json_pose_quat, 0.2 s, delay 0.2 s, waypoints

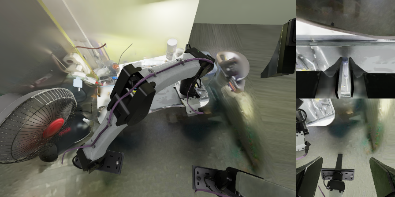R 281 -289 310, 48 1 -88, 3 -100 0, 87. L 336 -85 23, -18 -6 -98, -33 94 0, 11. Camera 54 -2 564, 42 13 -90, 15 -99 -8
{"right": {"position": [0.281, -0.289, 0.310], "rotation": [0.002, -0.968, -0.015, -0.250], "gripper": 0.087}, "left": {"position": [0.336, -0.085, 0.023], "rotation": [0.096, 0.169, -0.981, 0.015], "gripper": 0.011}}

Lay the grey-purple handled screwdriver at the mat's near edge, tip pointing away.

{"right": {"position": [0.280, -0.289, 0.310]}, "left": {"position": [0.337, -0.084, 0.014], "rotation": [0.092, 0.166, -0.982, 0.008], "gripper": 0.000}}
